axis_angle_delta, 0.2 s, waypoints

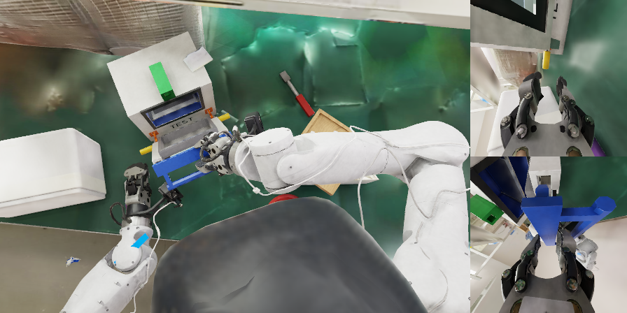R 372 5 249, 44 50 -75, -85 -5 -53, 31. L 426 182 72, 92 -27 -30, -35 -15 -93, 27. Camera 179 -8 1038, 19 -7 -98, -34 -94 0

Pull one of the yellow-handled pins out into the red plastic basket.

right position: 0.0 0.1 -0.1; gripper: 0.0
left position: 0.7 -0.7 0.2; rotation: 0.76 -0.64 -0.14 5.2; gripper: 2.7
